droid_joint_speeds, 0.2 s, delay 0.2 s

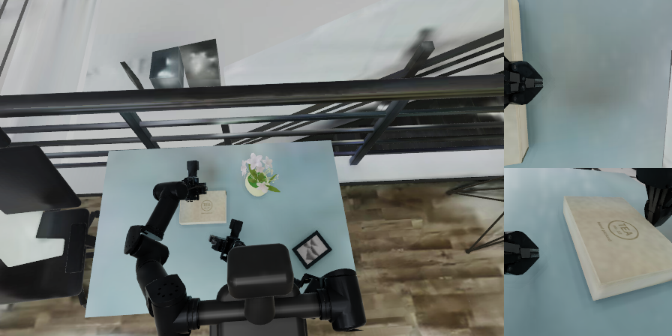R joints 4 0 50 -85 -69 13 -34, 274 194 35, 42 57 -70, -14 -72 -68, 0. L joints -39 31 -45 -64 79 57 26, 518 231 43, 31 -13 -94, -6 -99 12, 0. Camera 56 7 1416, 37 -2 -93, -7 -100 -1

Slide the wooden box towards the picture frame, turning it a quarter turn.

[-0.15, -0.12, 0.24, 0.00, -0.28, -0.23, -0.06, 1.00, 0.40, 0.20, 0.20, -0.48, 0.28, -0.05, 0.33, 1.00]
